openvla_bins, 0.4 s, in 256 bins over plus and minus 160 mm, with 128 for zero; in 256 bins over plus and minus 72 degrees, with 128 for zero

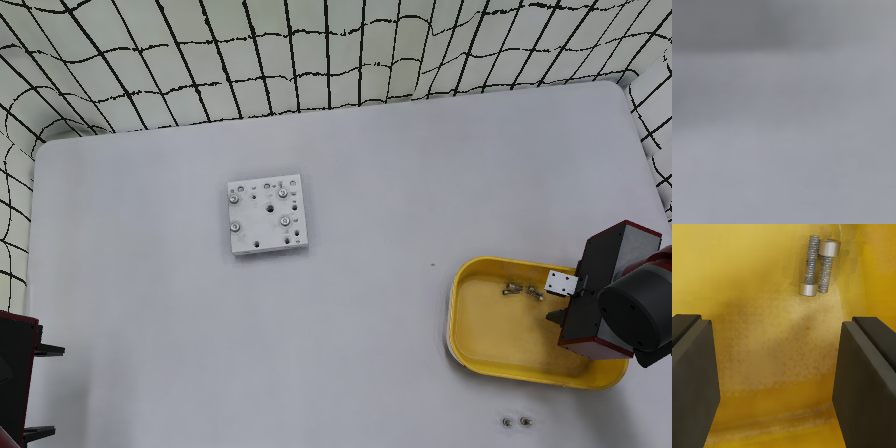R 318 111 658, -3 30 95, 40 -87 29, 35. L -340 193 546, -3 30 95, -5 -95 30, 78. Camera 720, 3 -30 -95

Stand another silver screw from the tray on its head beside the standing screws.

139 133 155 128 130 133 45 128 128 128 128 128 128 254
